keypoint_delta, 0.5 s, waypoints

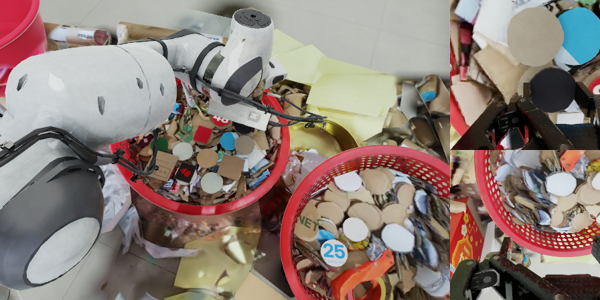R 412 470 60, 16 86 48, -94 -2 35, 88. L 50 700 470, 0 100 0, -94 0 34, 52. Camera 876, 0 87 49, 100 0 0

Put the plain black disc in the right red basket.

L548390427513500503489500496
